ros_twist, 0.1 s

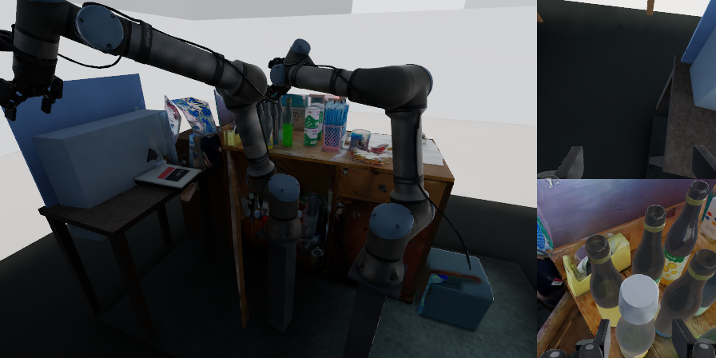R 361 490 975, 23 63 -74, 94 -35 0, 55. L -538 649 1045, -23 46 -86, 92 40 -3, 88. Camera -753 -248 1201, 74 50 -45, 56 -83 0

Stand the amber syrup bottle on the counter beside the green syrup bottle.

right_twist: {linear: {x: -0.063, y: -0.151, z: -0.126}, angular: {x: 0.10, y: 0.03, z: -0.05}}
right_gripper: {position: 0.056}
left_twist: {linear: {x: 0.000, y: 0.000, z: 0.000}, angular: {x: 0.00, y: 0.00, z: 0.00}}
left_gripper: {position: 0.088}
